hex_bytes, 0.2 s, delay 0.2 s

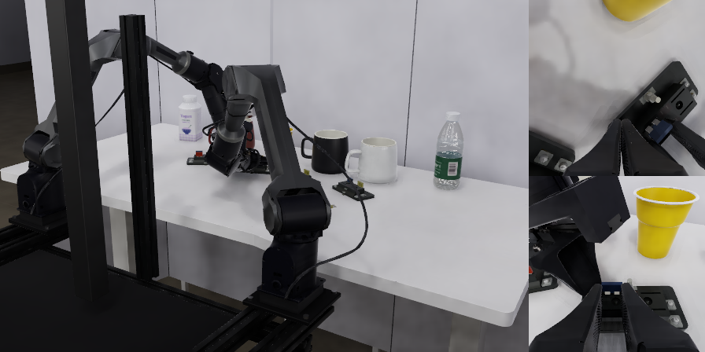R -45 469 1526, 20 31 93, 98 1 -21, 16. L -63 480 1560, 33 93 -14, 57 -32 -76, 0. Camera 500, 0 32 95, 100 0 0

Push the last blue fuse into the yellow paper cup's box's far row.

8087FC7FC80A8047F0B5379B7C187C81A79D7F6FFF
